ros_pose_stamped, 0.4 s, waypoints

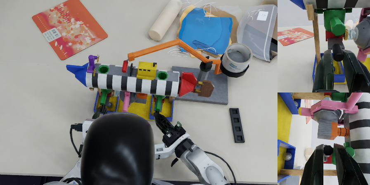R 270 -70 114, 77 64 1, -1 0 100, 12. L 287 88 114, 99 -12 2, -12 -99 0, 12. Camera -101 -28 893, 50 1 -87, 3 -100 0
right_pose: {position: {x: 0.2698, y: -0.0700, z: 0.1139}, orientation: {x: 0.297, y: 0.640, z: 0.642, w: 0.301}}
right_gripper: {position: 0.0119}
left_pose: {position: {x: 0.2874, y: 0.0878, z: 0.1137}, orientation: {x: 0.699, y: -0.042, z: 0.712, w: 0.043}}
left_gripper: {position: 0.0121}

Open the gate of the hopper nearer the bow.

right_pose: {position: {x: 0.2696, y: -0.0702, z: 0.1139}, orientation: {x: 0.296, y: 0.641, z: 0.641, w: 0.302}}
right_gripper: {position: 0.0084}
left_pose: {position: {x: 0.2874, y: 0.0878, z: 0.1139}, orientation: {x: 0.700, y: -0.042, z: 0.712, w: 0.042}}
left_gripper: {position: 0.0086}
